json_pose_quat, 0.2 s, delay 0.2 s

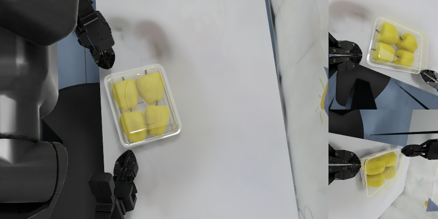R 142 -109 56, 25 82 -52, 96 -14 24, 0. L 99 147 76, 17 -37 -91, -91 -42 0, 0. Camera 212 -348 1347, 2 27 -96, 100 -9 0
{"right": {"position": [0.142, -0.109, 0.056], "rotation": [0.234, -0.619, -0.614, -0.430], "gripper": 0.000}, "left": {"position": [0.099, 0.147, 0.076], "rotation": [0.111, 0.825, -0.526, 0.175], "gripper": 0.000}}

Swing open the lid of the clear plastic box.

{"right": {"position": [0.149, -0.089, 0.077], "rotation": [0.233, -0.621, -0.611, -0.431]}, "left": {"position": [0.109, 0.124, 0.066], "rotation": [0.111, 0.822, -0.530, 0.174]}}
